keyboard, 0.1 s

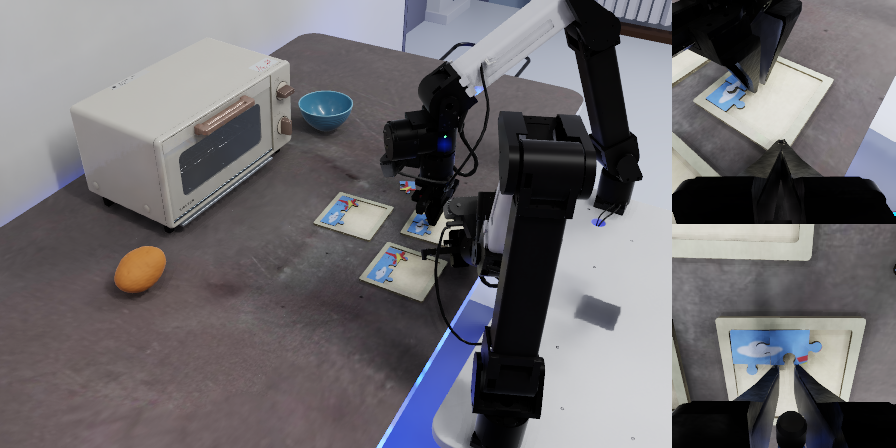R 179 743 993, 4 100 -1, 44 -1 90, 13. L 216 743 916, -11 57 81, 99 0 13, 0. Camera 758, 0 61 80, 100 0 0

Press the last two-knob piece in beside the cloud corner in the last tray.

R> a1 r4 w1 i2 j3 z33 L> a1 r2 w1 i1
